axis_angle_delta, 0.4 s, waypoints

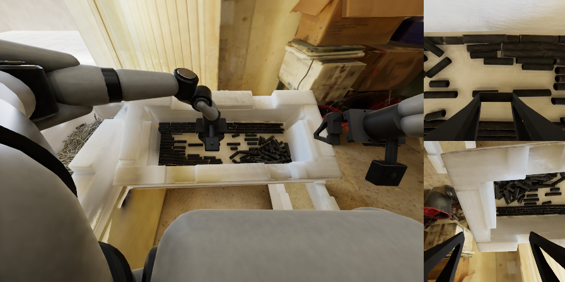R 325 -249 136, 56 3 -83, 1 100 5, 89. L 441 66 -10, 6 2 -100, -4 100 2, 41. Base. Camera 62 61 386, 70 0 -72, 1 -100 0

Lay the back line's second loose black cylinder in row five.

right position: 0.0 0.0 0.0
left position: -1.9 0.8 -1.0; rotation: -0.01 1.00 -0.06 4.7; gripper: 3.8
base: 0.0 0.0 0.0
